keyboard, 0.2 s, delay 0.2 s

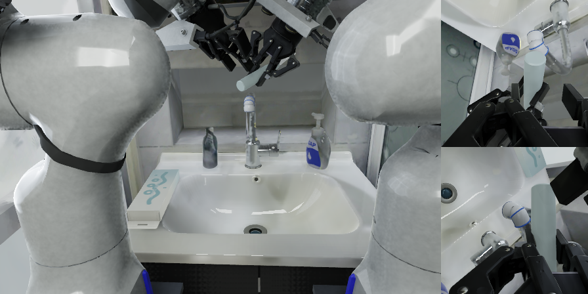R 81 98 757, -53 82 22, -67 -56 48, 27. L 40 66 724, 53 74 41, -65 4 76, 54. Camera 375, -2 34 94, 100 5 0

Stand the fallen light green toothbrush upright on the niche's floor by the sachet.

R> d17 f3 s12 i4 q3 l5 x27 L> a2 r1 w6 k4 e3 l3
